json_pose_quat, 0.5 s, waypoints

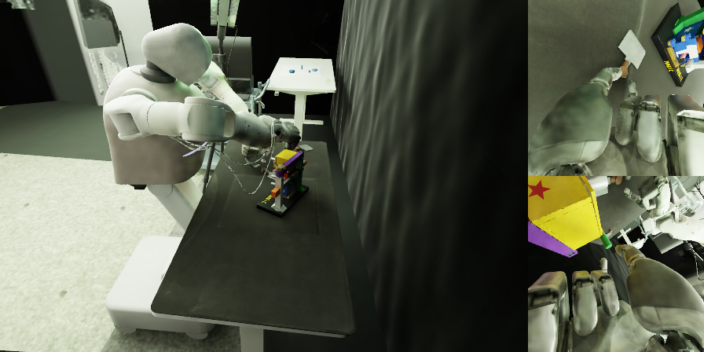R 476 83 250, -2 62 -78, -99 -10 -5, 29, tips -52 -76 196, -49 -112 195, -28 -79 96, -7 -84 89, 10 -90 78. L 359 237 43, 72 -37 -58, -45 -89 0, 25, tips -43 77 194, -41 109 193, -25 77 97, -6 79 93, 13 85 83. Camera 473 -1095 816, -6 84 -53, 100 7 0
{"right": {"position": [0.476, 0.083, 0.250], "rotation": [0.239, -0.706, 0.627, 0.229], "gripper": 0.029, "thumb": [-0.052, -0.076, 0.196], "index": [-0.049, -0.112, 0.195], "middle": [-0.028, -0.079, 0.096], "ring": [-0.007, -0.084, 0.089], "little": [0.010, -0.090, 0.078]}, "left": {"position": [0.359, 0.237, 0.043], "rotation": [0.108, 0.865, -0.207, 0.443], "gripper": 0.025, "thumb": [-0.043, 0.077, 0.194], "index": [-0.041, 0.109, 0.193], "middle": [-0.025, 0.077, 0.097], "ring": [-0.006, 0.079, 0.093], "little": [0.013, 0.085, 0.083]}}

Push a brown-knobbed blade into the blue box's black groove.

{"right": {"gripper": 0.031}, "left": {"position": [0.367, 0.232, 0.031], "rotation": [0.111, 0.864, -0.214, 0.443], "gripper": 0.041, "thumb": [-0.045, 0.071, 0.196], "index": [-0.044, 0.116, 0.196], "middle": [-0.026, 0.077, 0.097]}}
